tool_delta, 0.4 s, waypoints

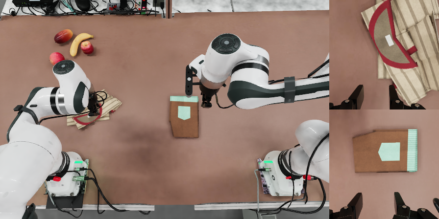R 151 766 338, -1 100 0, 4 0 100, 50. L -351 900 345, -3 100 -5, -15 4 99, 39. Camera 1036, -2 93 36, 100 2 0

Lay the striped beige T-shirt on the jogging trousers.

R500500500500500500499 L468590543515513467490
